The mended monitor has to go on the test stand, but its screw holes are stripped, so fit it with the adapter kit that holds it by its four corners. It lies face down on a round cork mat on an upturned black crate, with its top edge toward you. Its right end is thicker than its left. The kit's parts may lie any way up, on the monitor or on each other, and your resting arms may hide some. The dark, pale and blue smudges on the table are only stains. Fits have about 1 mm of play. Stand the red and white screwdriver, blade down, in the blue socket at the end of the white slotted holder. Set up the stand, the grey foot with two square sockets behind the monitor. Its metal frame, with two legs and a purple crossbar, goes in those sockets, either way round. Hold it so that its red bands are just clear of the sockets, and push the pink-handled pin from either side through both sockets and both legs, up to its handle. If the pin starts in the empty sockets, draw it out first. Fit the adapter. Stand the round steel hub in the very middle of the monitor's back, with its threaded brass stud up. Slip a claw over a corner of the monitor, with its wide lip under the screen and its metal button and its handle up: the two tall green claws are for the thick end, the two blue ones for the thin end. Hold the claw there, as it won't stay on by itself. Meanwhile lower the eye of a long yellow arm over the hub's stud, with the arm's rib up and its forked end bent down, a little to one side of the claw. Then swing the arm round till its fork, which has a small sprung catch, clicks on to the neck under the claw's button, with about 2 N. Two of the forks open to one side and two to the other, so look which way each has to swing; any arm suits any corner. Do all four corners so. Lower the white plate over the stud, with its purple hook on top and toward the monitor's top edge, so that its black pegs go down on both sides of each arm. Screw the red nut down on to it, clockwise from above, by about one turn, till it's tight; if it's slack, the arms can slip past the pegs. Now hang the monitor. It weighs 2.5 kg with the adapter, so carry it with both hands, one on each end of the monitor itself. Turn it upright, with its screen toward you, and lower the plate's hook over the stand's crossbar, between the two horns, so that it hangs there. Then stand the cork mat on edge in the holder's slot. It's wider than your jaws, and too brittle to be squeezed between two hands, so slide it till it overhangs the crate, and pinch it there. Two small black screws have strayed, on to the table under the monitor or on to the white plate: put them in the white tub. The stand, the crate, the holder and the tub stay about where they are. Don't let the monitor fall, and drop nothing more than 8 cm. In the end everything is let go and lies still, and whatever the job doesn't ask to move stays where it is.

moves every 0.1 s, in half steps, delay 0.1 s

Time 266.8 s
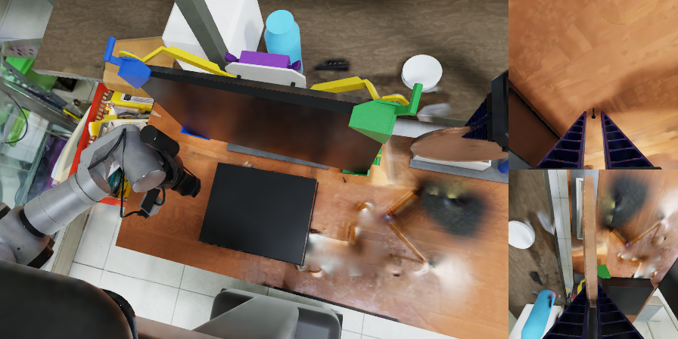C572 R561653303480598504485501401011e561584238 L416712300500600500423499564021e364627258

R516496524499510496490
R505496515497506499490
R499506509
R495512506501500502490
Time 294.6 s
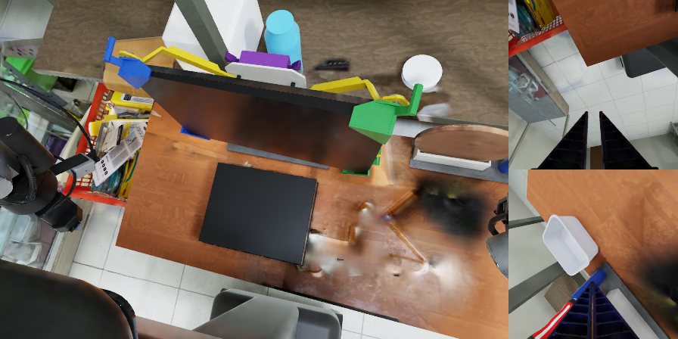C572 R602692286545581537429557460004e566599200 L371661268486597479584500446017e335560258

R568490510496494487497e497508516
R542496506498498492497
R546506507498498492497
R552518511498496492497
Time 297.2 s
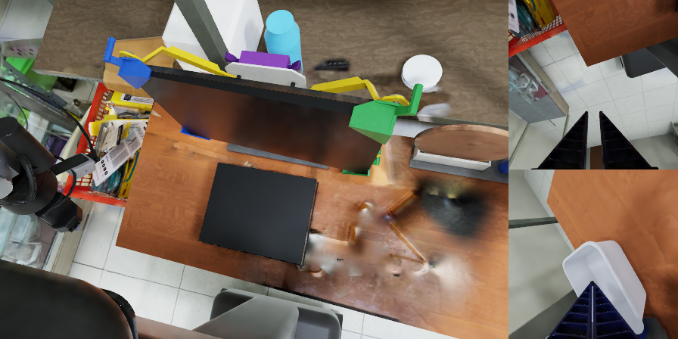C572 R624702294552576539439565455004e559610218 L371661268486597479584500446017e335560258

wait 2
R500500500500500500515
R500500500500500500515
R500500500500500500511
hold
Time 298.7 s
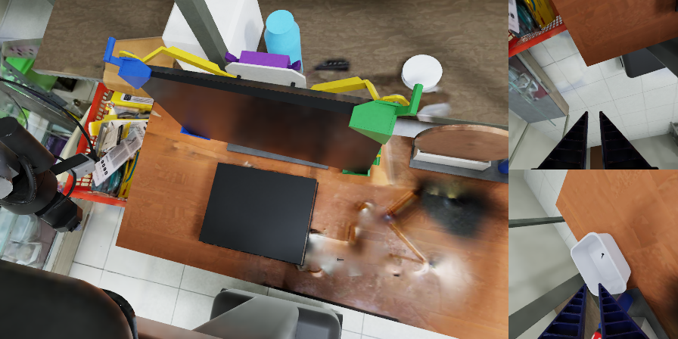C572 R615691287550578537439563452018e566600204 L371661268486597479584500446017e335560258

R432514475492486509500
R457510482494492506500
R455510483493490504500e498500482
R443510478491488505500e499498477
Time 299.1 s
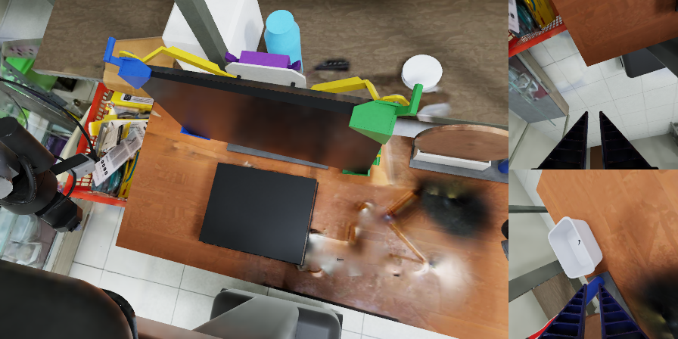C572 R603692283543582537440557443018e567596199 L371661268486597479584500446017e335560258

R432512475492488507500
R458504486495490504500
R457506484493490504500
R443508478491488505500
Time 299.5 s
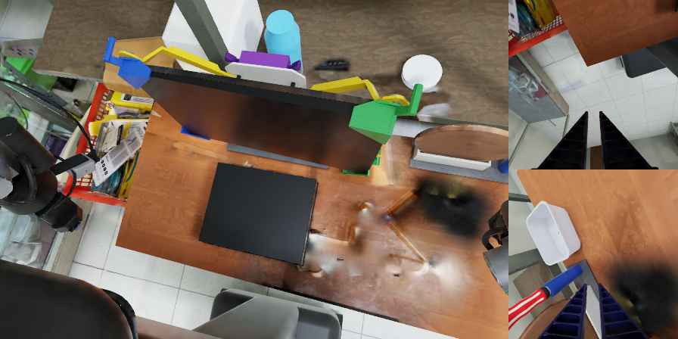C572 R592695279537586535443551436018e567595196 L371661268486597479584500446017e335560258

R431512473490486507500
R455506485493490504500
R455504485493490504500
R442506481491486505500
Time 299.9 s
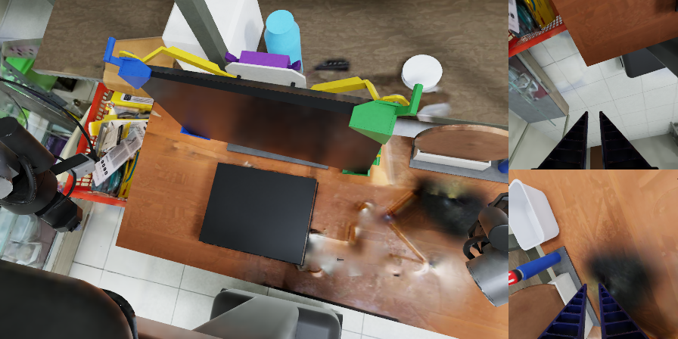C572 R581696274531589533446545428018e567594195 L371661268486597479584500446017e335560258

R432510475491484505500e496508489
R455506483495490504500e496510489
R454502487494492506500
R443502484491488505500
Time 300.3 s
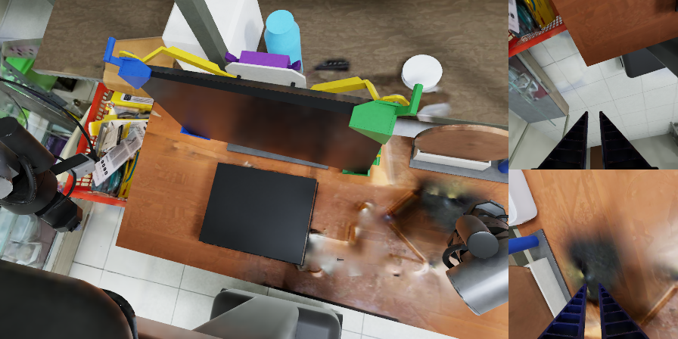C572 R570698270525592530451539422018e567595194 L371661268486597479584500446017e335560258

R430504482491484505500
R452502488495488504500
R453502490495490504500
R440504483491486505500
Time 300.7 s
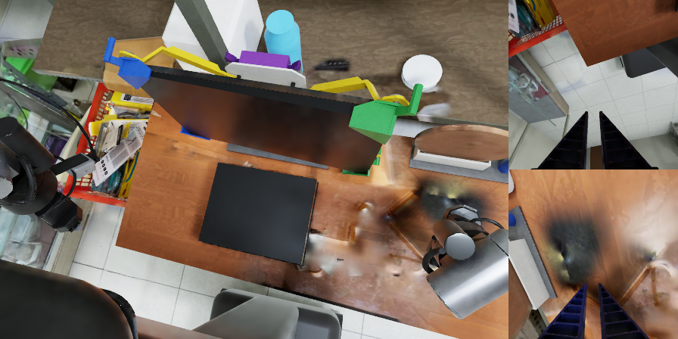C572 R559699266520594526457532416018e567595194 L371661268486597479584500446017e335560258

R428504483489484505500
R455500491493490504500e494518500
R453500490495488504500e493520498
R442504482491486505500
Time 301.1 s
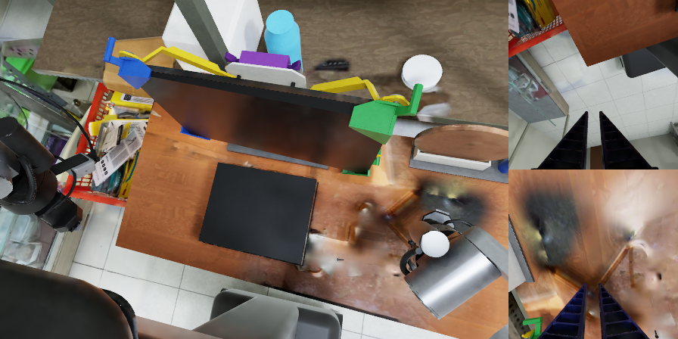C572 R547700263515597521465525410018e566598195 L371661268486597479584500446017e335560258

R426506479490484507500
R455500491495490504500
R455502489493488504500
R441504485491484505500
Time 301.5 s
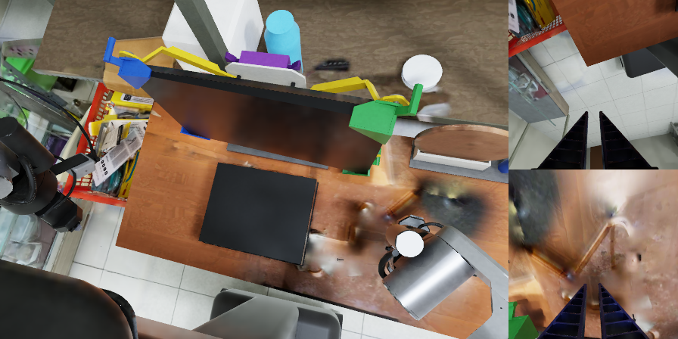C572 R536701259510598516472518406018e564602197 L371661268486597479584500446017e335560258

R427504481489484505500
R455502489493490504500
R455502491495488504500
R449504484492486502500e482532510
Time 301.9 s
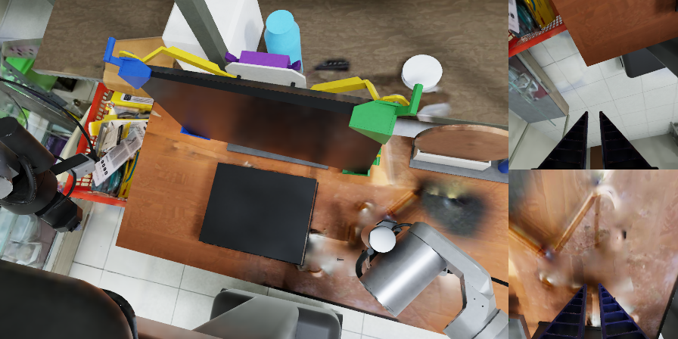C572 R525702255506599510481511402018e562607200 L371661268486597479584500446017e335560258

R445502486491486505500e480534510
R458502492493490504500
R474502496497494503500
R479502494499494503500
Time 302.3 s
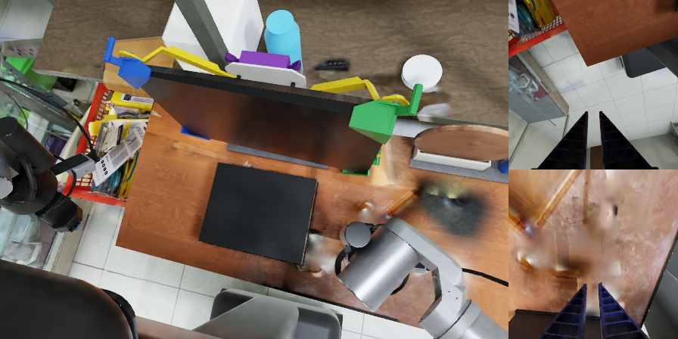C572 R515703252502600504489505401018e559613202 L371661268486597479584500446017e335560258

R479500494496494501500
R480500496496494501500
R485500498
R489502497498498501500
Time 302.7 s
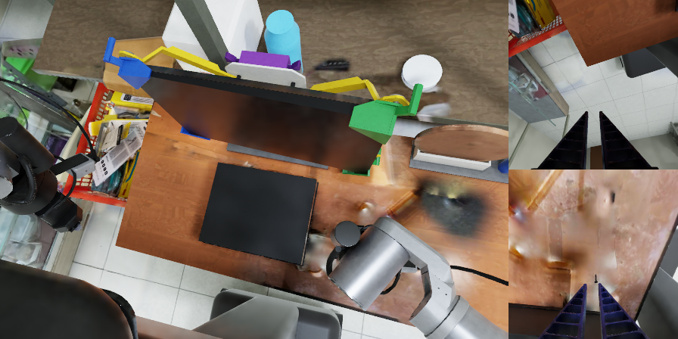C572 R511703250501600502493502400018e558614203 L371661268486597479584500446017e335560258

R489500499498496501500
R489500499
R489500499499498503500
R489500499
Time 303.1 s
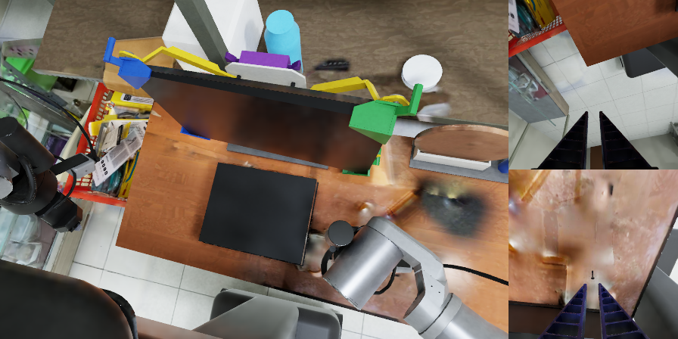C572 R509703250501600501495501400018e557616204 L371661268486597479584500446017e335560258

R497500503
hold
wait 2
R499512504
R497524503
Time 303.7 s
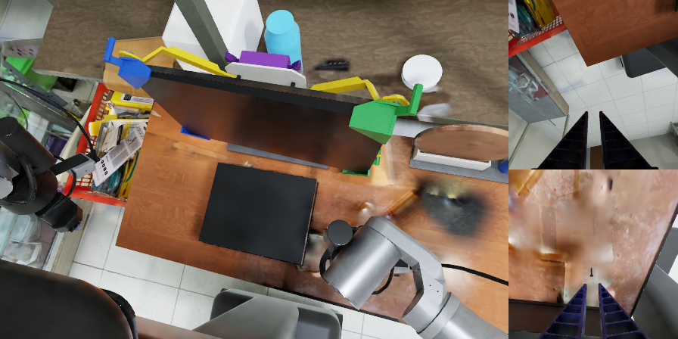C572 R508704250500600500495500400018e556616205 L371661268486597479584500446017e335560258

R496524501
R500520500
R500516500
R499514498
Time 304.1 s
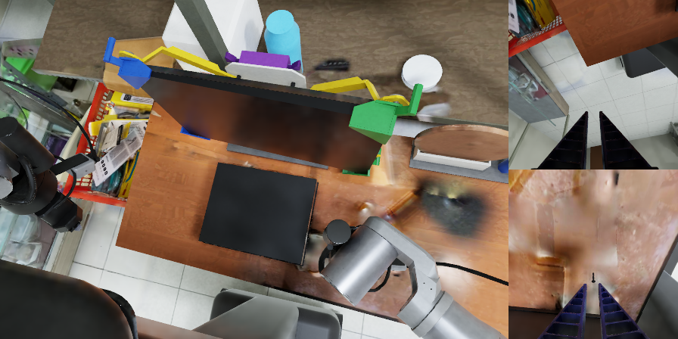C572 R507708250500600501495501400018e555618205 L371661268486597479584500446017e335560258

R499512498
R499512498
R499512498
R499512498
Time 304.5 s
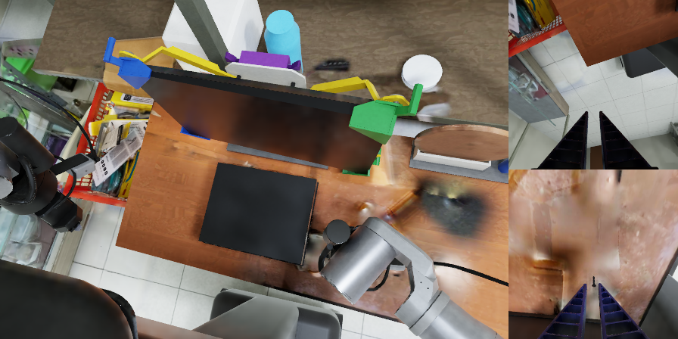C572 R507710250500600501495501400018e554619205 L371661268486597479584500446017e335560258

R499510498
R499506498
hold
hold
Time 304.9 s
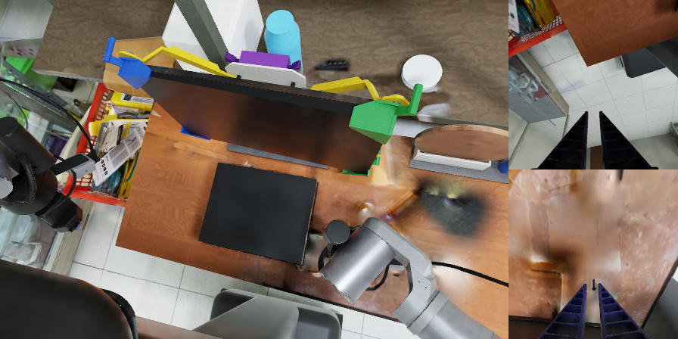C572 R507712250500600501495501400018e553619205 L371661268486597479584500446017e335560258

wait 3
R500500500500498500482
R501500502500498500482
R501500502500500500494
hold
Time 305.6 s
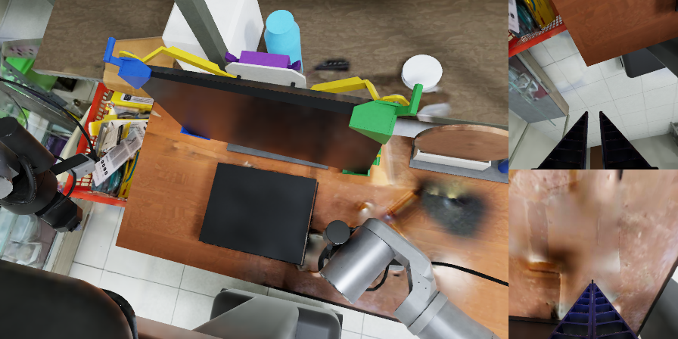C572 R507712250500600500496500400003e554619205 L371661268486597479584500446017e335560258

R500482500
R500464500
R501454502
R499456504
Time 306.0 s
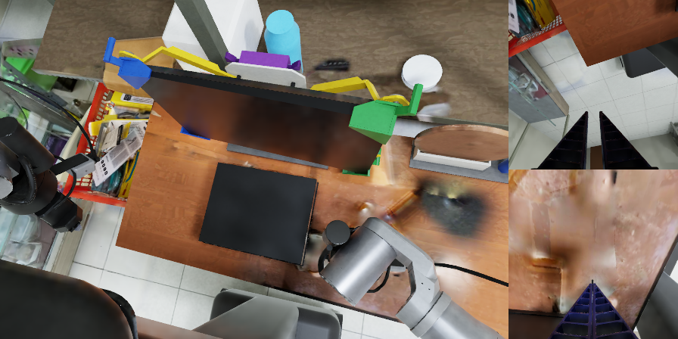C572 R507708249500600500495500400003e555618205 L371661268486597479584500446017e335560258

R499474504
R499490504
hold
hold
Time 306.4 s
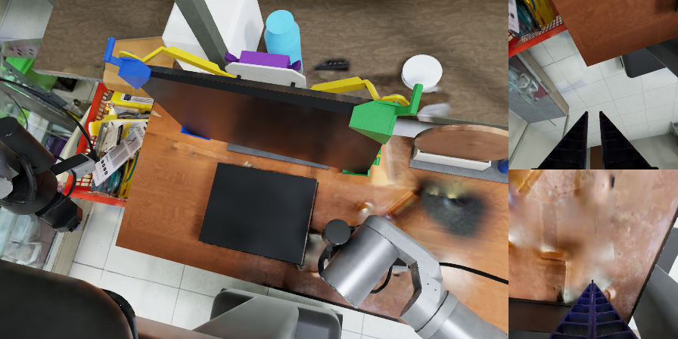C572 R507704250500600500495500400003e557616204 L371661268486597479584500446017e335560258

R529496512508506498498
R557494520514514498498
R571494520514516498498
R569492520514516498498
R569494520514516498498
